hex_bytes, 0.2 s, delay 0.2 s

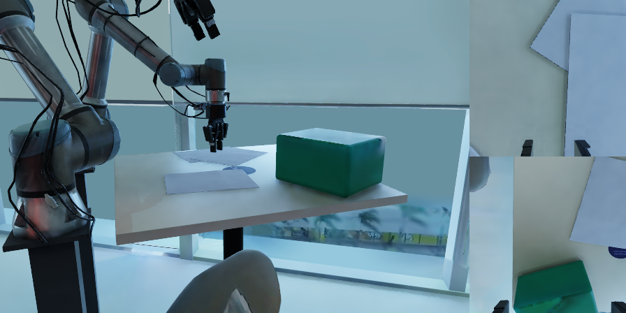R -60 -84 843, 43 87 24, -42 -5 91, 88. L -69 265 1267, 0 100 0, 49 0 87, 40. Camera 331, 0 23 97, 100 0 0

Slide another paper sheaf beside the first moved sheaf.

8008008008008008000007FE7FA7FB8008008008B7
